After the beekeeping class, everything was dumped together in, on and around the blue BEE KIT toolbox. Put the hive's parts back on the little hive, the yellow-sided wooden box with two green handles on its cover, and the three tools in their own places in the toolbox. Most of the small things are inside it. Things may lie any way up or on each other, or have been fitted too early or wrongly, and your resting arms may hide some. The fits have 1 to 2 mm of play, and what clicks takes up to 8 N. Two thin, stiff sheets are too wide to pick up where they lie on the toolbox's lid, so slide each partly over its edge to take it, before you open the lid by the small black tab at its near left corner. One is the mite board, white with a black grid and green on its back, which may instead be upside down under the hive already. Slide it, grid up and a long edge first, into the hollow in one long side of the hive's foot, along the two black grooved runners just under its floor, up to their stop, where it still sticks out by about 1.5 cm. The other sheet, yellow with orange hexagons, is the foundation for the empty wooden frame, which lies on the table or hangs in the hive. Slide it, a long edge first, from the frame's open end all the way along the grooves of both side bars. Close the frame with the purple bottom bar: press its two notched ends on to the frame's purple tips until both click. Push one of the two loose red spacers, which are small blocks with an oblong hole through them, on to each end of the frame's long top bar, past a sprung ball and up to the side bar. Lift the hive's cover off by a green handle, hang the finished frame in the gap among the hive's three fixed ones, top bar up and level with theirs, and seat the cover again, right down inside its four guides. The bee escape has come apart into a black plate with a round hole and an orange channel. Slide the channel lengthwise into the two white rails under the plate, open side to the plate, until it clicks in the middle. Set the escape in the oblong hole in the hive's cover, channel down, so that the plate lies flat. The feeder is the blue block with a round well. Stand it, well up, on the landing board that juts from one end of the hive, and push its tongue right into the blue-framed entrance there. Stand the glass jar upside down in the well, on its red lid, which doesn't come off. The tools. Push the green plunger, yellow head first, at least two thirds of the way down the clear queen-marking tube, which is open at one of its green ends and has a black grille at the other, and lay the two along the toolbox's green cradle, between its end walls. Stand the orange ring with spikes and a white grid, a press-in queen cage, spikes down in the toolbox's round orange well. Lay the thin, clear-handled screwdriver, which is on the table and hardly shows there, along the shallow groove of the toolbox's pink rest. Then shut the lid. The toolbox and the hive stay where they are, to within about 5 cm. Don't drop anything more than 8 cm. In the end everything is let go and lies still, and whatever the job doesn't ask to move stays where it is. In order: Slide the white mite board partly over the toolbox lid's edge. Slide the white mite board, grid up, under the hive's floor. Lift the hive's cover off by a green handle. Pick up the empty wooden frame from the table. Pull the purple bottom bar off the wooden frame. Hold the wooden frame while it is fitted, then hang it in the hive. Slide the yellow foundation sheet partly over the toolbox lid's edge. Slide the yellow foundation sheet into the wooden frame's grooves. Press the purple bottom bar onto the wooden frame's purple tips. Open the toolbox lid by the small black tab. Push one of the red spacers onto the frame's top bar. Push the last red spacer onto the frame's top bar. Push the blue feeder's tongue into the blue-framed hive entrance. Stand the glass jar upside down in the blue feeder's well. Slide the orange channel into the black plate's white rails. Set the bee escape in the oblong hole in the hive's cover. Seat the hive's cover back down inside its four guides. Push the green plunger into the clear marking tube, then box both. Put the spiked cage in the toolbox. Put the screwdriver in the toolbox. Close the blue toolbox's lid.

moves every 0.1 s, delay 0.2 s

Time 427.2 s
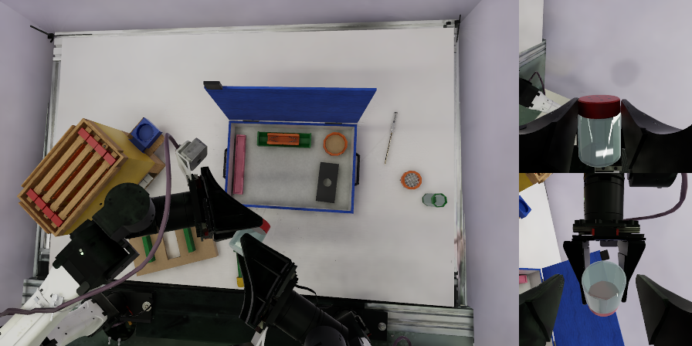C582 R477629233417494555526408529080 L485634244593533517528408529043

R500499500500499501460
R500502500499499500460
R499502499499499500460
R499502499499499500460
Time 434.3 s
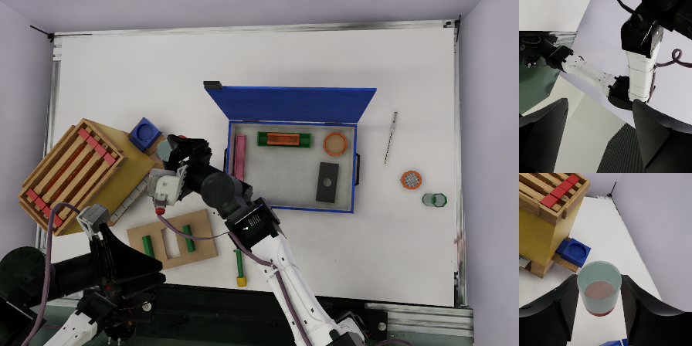C582 R432660277410508542535459584044 L441642221584548525531419550068

R463489520490493511490 L500498500
R460496522488493510490
R461503520487492509490
R461503519486492509490
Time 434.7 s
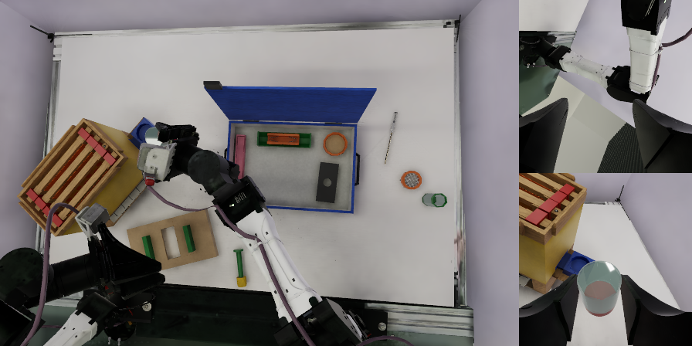C582 R423663284408507539535470589044 L441642221584547526530419550068

R461507514486492509490
R462511510486492508490
R467510504488493506490
R470512497491494505490
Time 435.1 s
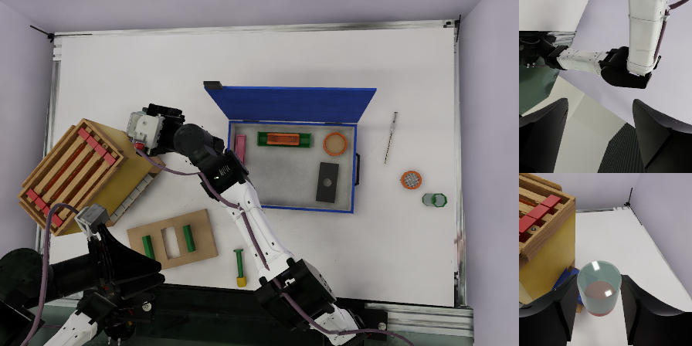C582 R413668294406504535534484593044 L441642221584547526530419549068

R475509493493494504490
R478506491496495504490
R481501493498496505490
R486498494500496505490
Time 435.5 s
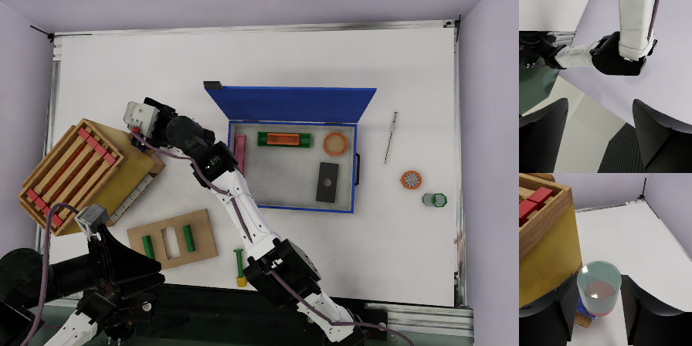C582 R406677295405506532531496595044 L441642221584547526530419549068

R489493494502497505490
R491489495504497505490
R491488495505498505490
R491492494504498505490
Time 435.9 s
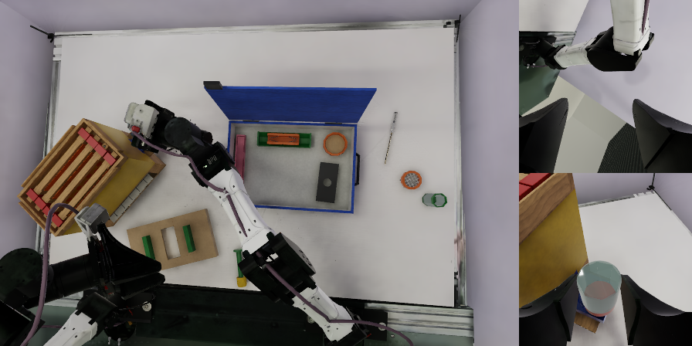C582 R403683295405507530530500595044 L441642221584547526530419549068

R491497494503498504490
R492501493502497503490
R494503494502497502490
R495502494501498502490
